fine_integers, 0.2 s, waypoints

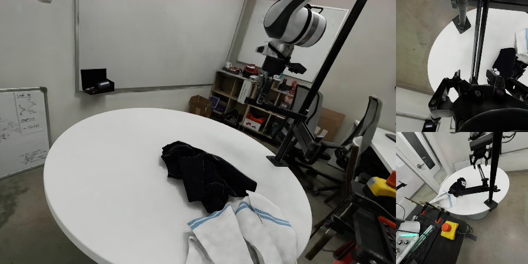R 576 -328 241, 1 1 -100, -39 92 1, 73. Camera 376 449 387, 43 -80 -41, -79 -56 26
57582,-32807,24075,-6246,30612,169,7251

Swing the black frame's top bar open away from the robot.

57447,-32515,30508,-5860,30886,74,8319
